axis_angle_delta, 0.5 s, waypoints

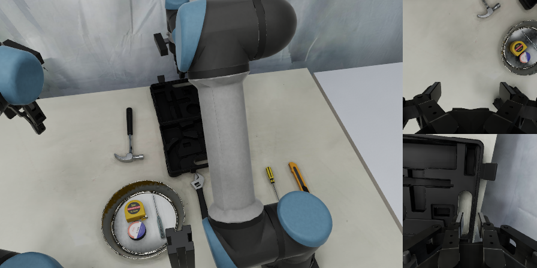R 701 -145 80, 3 0 -100, 99 11 3, 23. L 328 272 336, -3 1 -100, -68 -73 1, 85. Camera -200 -3 883, 59 -15 -80, -23 -97 1

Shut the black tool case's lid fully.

right position: 0.6 -1.2 0.0; rotation: 0.01 -0.02 -1.00 3.9; gripper: 2.3
